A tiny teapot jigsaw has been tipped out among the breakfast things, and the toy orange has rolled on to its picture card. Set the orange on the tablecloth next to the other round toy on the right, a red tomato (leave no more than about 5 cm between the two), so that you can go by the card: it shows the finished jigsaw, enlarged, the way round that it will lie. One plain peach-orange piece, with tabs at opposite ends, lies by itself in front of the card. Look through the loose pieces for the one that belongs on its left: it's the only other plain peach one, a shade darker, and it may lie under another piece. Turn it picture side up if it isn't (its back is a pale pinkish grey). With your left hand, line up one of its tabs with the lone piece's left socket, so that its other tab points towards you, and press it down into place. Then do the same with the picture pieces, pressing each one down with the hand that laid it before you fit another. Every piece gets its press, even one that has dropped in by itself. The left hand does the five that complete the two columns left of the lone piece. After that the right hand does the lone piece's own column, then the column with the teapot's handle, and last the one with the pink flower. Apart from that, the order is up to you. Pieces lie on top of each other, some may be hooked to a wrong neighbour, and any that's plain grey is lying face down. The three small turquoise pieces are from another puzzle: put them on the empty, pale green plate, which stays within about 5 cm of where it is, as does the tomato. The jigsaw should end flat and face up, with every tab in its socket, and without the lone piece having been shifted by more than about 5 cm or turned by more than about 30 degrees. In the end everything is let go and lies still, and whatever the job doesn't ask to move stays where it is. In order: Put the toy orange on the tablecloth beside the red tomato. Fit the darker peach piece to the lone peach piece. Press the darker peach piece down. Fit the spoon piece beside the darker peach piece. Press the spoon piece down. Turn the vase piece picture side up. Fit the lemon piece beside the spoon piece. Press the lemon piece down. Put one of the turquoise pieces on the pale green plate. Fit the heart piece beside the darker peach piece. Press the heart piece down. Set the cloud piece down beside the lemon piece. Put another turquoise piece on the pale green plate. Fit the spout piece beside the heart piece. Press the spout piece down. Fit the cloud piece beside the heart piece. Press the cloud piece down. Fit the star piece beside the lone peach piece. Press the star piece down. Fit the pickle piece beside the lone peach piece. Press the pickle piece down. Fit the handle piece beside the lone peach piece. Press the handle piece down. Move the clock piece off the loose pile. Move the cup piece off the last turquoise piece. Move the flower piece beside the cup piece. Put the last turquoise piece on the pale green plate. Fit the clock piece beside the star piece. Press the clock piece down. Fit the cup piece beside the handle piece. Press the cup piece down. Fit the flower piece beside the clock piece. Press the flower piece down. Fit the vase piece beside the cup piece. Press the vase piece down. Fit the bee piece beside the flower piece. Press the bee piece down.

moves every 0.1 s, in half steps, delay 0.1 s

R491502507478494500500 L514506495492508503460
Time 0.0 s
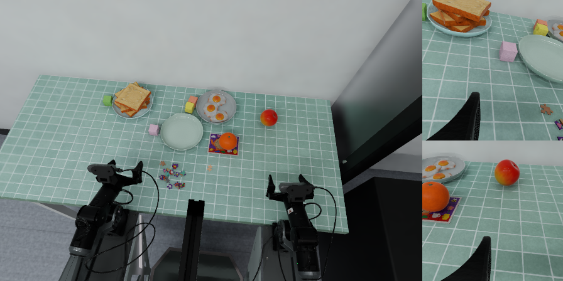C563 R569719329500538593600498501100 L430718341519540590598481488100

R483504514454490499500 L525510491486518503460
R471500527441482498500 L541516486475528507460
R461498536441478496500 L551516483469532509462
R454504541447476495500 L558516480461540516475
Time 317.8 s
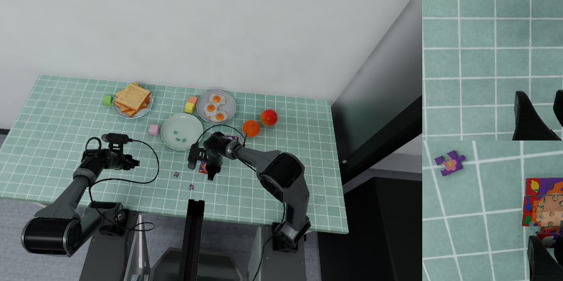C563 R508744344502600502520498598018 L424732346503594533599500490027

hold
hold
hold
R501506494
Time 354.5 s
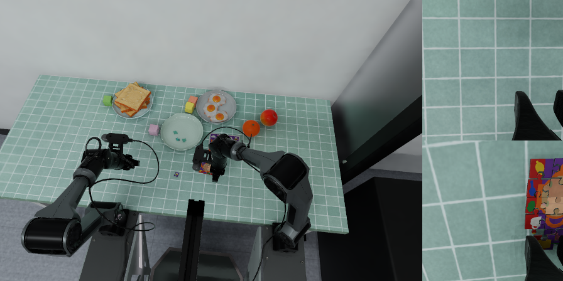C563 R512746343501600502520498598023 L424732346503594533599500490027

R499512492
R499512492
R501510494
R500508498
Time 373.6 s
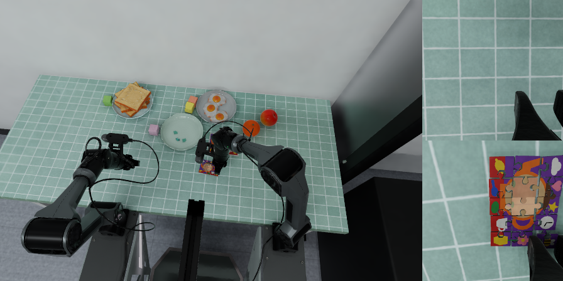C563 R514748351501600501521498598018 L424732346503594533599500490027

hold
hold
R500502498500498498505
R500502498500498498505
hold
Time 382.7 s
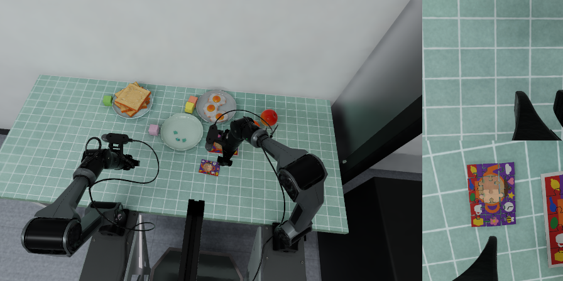C563 R517734357482598507525498597089 L424732346503594533599500490027

done
